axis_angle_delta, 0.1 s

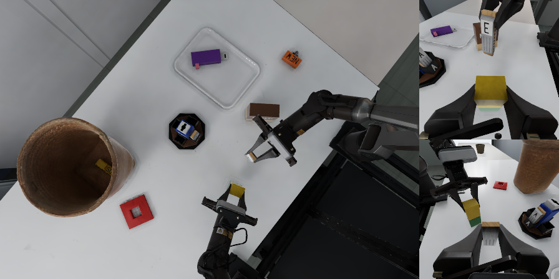R 245 -49 168, 19 85 -49, 98 -21 0, 26. L 213 67 111, 25 -81 -53, -96 -29 -2, 40. Camera 335 44 938, 5 -6 -100, -77 -64 0

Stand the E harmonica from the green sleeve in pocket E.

right position: 0.0 0.0 0.0; gripper: 0.0
left position: 2.2 3.1 0.1; rotation: 0.01 0.09 1.00 7.8; gripper: 0.0
